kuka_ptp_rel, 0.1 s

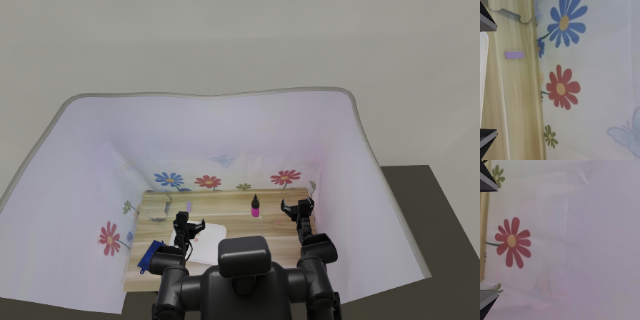R joints 22 -11 -14 -160 -23 62 -9, 402 -270 305, 95 -2 -30, -1 -100 4, 107. L joints 21 12 11 -160 23 78 4, 365 231 219, 82 -11 -56, -13 -99 0, 107. Camera -113 5 1388, 57 -2 -82, -6 -100 -2

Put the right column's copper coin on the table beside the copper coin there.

R: PTP_REL {A1 0.01, A2 -0.08, A3 0.05, A4 -0.03, A5 -0.02, A6 0.16, A7 0.03}
L: PTP_REL {A1 -1.09, A2 -0.14, A3 -0.10, A4 0.20, A5 0.20, A6 2.33, A7 0.20}
L: GRIP(67.0)
